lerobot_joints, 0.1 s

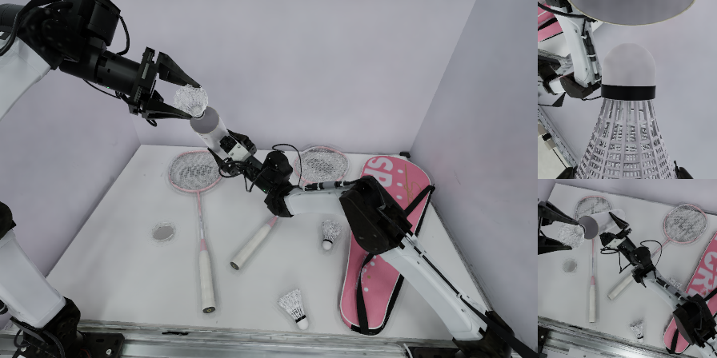R joints 48 155 118 57 -8 -31, 458 152 243, 51 78 36, -59 62 -52, 64. L joints -19 94 120 -72 54 -97, 293 162 443, 14 -89 -43, 76 -19 62, 56. Camera -174 7 670, 75 1 -66, 3 -100 2
{"right_j1.pos": 47.9, "right_j2.pos": 155.0, "right_j3.pos": 118.5, "right_j4.pos": 57.1, "right_j5.pos": -8.1, "right_j6.pos": -31.1, "right_grip.pos": 69, "left_j1.pos": -19.2, "left_j2.pos": 93.9, "left_j3.pos": 120.4, "left_j4.pos": -72.1, "left_j5.pos": 53.9, "left_j6.pos": -97.1, "left_grip.pos": 60}

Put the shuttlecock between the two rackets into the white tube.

{"right_j1.pos": 47.9, "right_j2.pos": 155.0, "right_j3.pos": 118.5, "right_j4.pos": 57.1, "right_j5.pos": -8.1, "right_j6.pos": -31.1, "right_grip.pos": 58, "left_j1.pos": -17.7, "left_j2.pos": 94.8, "left_j3.pos": 112.3, "left_j4.pos": -64.7, "left_j5.pos": 54.7, "left_j6.pos": -95.6, "left_grip.pos": 57}
